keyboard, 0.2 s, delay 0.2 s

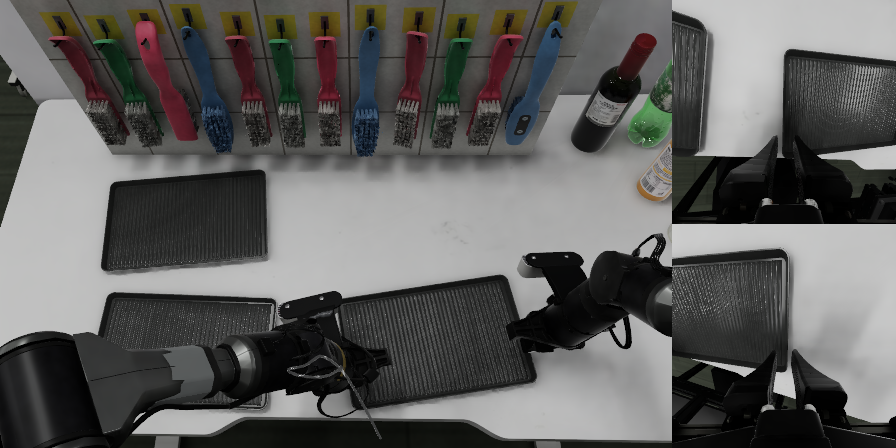R 254 809 227, -21 98 -3, 97 21 12, 18. L -15 801 185, 18 97 14, 97 -21 15, 20. Camera 853, -3 89 46, 100 3 0

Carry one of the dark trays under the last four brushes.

R> a1 f5 s1 L> f8 w1 x1
